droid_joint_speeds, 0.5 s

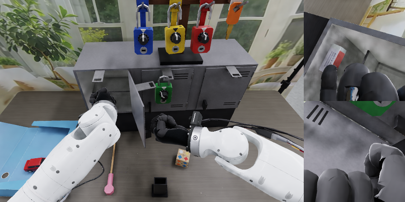R joints -61 -39 34 -108 -158 -2 -22, 475 -34 239, 96 16 -21, 16 -99 0, 0, tips -18 -150 191, -13 -144 183, -16 -120 109, -5 -119 103, 9 -115 89. L joints 70 -71 -57 -97 123 -10 -51, 557 194 181, 9 51 -86, 99 2 12, 40, tips -41 148 179, -24 189 178, -9 140 101, 4 137 77, 16 137 66. Camera 78 -9 697, 73 0 -69, 0 -100 0

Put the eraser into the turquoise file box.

[0.00, 0.00, 0.00, 0.00, 0.00, 0.00, 0.00, 1.00, 0.000, 0.000, 0.000, 0.000, 0.000, 0.000, 0.000, 0.000, 0.000, 0.000, 0.000, 0.000, 0.000, 0.000, 0.000, -0.08, -0.06, -0.01, 0.13, 0.04, 0.06, -0.01, 0.54, 0.000, 0.000, 0.000, 0.000, 0.000, 0.000, 0.000, 0.000, 0.000, 0.000, 0.000, 0.000, 0.000, 0.000, 0.000]
